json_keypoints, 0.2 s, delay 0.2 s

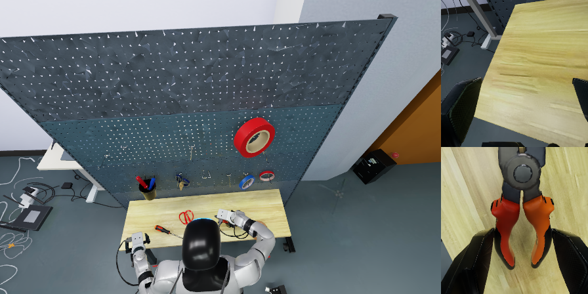R 293 -92 72, 24 29 -93, 95 -28 16, 51. L 205 405 88, 75 46 -48, 34 -89 -31, 82. Camera -91 -58 1198, 63 0 -77, -1 -100 -1
{"right": {"points": [264.1, -127.2, 183.3, 259.2, -82.3, 66.6, 326.2, -102.1, 77.6]}, "left": {"points": [115.9, 350.1, 145.7, 222.7, 360.0, 71.5, 188.0, 450.2, 103.6]}}

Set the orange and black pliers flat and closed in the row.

{"right": {"points": [270.7, -137.9, 191.0, 291.2, -96.1, 79.5, 314.1, -113.1, 80.9]}, "left": {"points": [115.9, 350.1, 145.7, 222.7, 360.1, 71.6, 188.0, 450.3, 103.7]}}
